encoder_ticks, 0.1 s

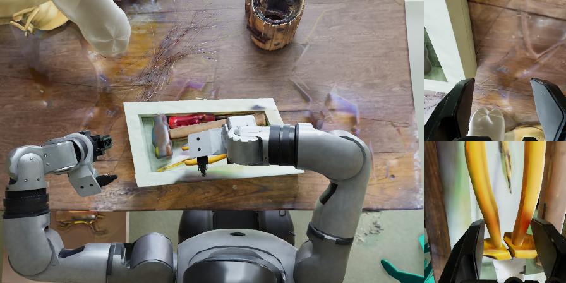R joints -116 -33 83 -9 77 72 32, 223 7 109, -3 10 -99, 99 14 -2, 40. L joints -131 105 -118 9 31 -79 -44, 224 293 132, 23 1 -97, -20 98 -3, 49. Camera 145 -1 858, 12 6 -99, 2 -100 -6
723,1677,2993,1951,2929,2867,2407,40,558,3248,706,2149,2395,1149,1553,49

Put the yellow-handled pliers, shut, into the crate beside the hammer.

721,1683,2981,1957,2945,2877,2387,0,558,3248,706,2149,2395,1149,1553,49
